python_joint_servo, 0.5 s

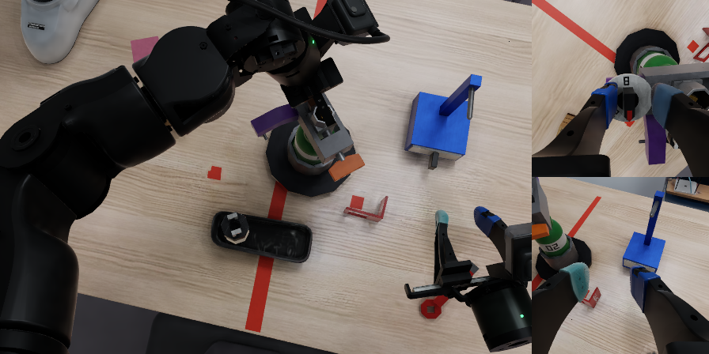R joints -43 53 4 116 37 2 8, 244 -188 210, 83 30 -47, 34 -94 -1, 35. L joints -68 -13 65 63 -59 -16 71, 382 9 201, 16 -21 -96, -81 -59 -1, 23. Camera 128 11 821, 19 4 -98, 19 -98 0
right.servo_j([-0.757, 0.933, 0.064, 2.025, 0.642, 0.029, 0.142])
right.gripper.move(0.035)
left.servo_j([-1.194, -0.221, 1.138, 1.106, -1.031, -0.281, 1.234])
left.gripper.move(0.023)

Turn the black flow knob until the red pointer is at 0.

right.gripper.move(0.036)
left.servo_j([-1.235, -0.251, 1.107, 1.189, -1.084, -0.248, 1.323])
left.gripper.move(0.024)
